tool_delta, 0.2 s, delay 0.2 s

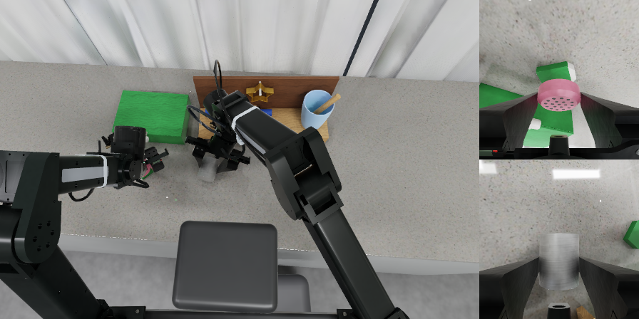R -94 769 287, -40 88 -25, -91 -35 23, 46. L -278 755 281, -21 91 36, -89 -2 -46, 53. Camera 814, -1 93 37, 100 2 0

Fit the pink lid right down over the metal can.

R504495477467480427486 L500500500500500500486
